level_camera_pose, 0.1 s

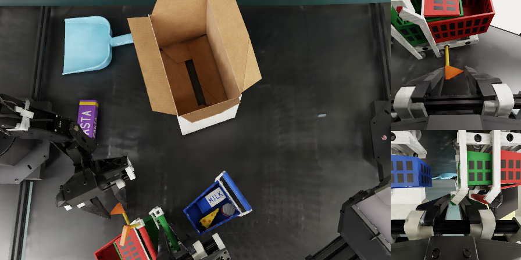R -68 674 -35, -45 50 74, -87 -4 -50, 11. L -196 753 11, 33 64 -69, -90 0 -43, 32. Camera 802, -3 97 24, 100 3 0
R483668241455550574413496450011 L451688253533564431410500457032

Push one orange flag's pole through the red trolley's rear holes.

R483668241455550574413496450000 L452688251533564431410501457022
